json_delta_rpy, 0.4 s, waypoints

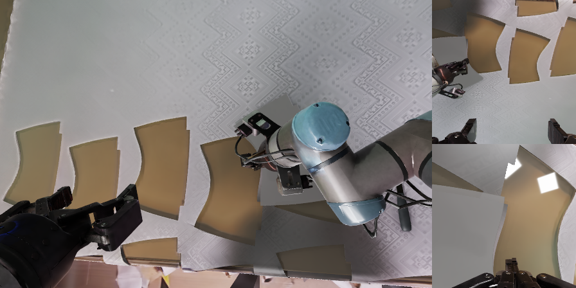R 462 232 51, -7 40 -91, -15 90 41, 0. L 371 403 438, 49 3 -87, -4 100 1, 88. Camera 359 172 806, 20 21 -96, 4 -98 -21

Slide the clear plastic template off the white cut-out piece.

{"right": {"position": {"x": -6.0, "y": 7.0, "z": -34.0}, "rotation": {"roll": 0.0, "pitch": 0.1, "yaw": 0.0}}}
